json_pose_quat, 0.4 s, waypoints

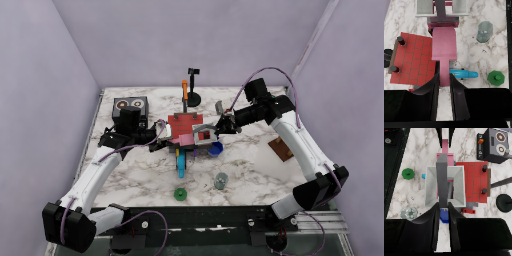R 270 -64 305, -2 87 -50, 96 15 22, 12. L 259 106 244, 22 -88 -43, -97 -13 -22, 16. Camera -158 45 954, 56 -2 -83, -2 -100 2
{"right": {"position": [0.270, -0.064, 0.305], "rotation": [0.310, -0.521, -0.692, -0.393], "gripper": 0.012}, "left": {"position": [0.259, 0.106, 0.244], "rotation": [0.275, 0.595, -0.599, 0.460], "gripper": 0.016}}

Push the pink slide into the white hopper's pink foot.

{"right": {"rotation": [0.309, -0.519, -0.694, -0.393], "gripper": 0.000}, "left": {"position": [0.261, 0.098, 0.244], "rotation": [0.273, 0.597, -0.598, 0.460], "gripper": 0.000}}
